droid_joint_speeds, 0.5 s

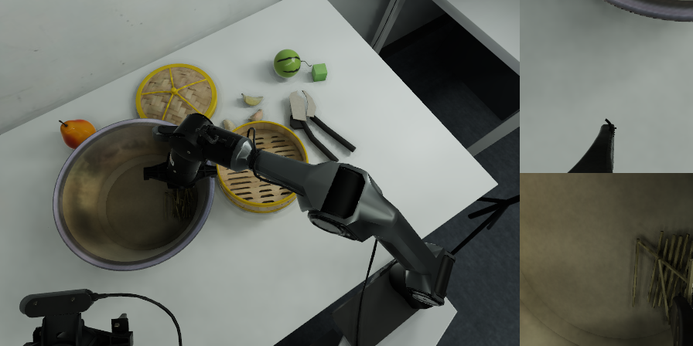R joints 30 136 -125 13 68 52, 435 23 83, 10 31 -94, -37 -87 -33, 3. L joints -12 66 -54 0 61 16, 251 243 187, 35 -7 -94, -46 -88 -10, 77. Camera 144 1 783, 29 -20 -94, -54 -84 1

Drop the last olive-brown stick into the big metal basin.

[0.00, 0.01, -0.02, 0.00, 0.01, 0.00, 1.00, 0.00, 0.00, 0.00, 0.00, 0.00, 0.00, 0.21]
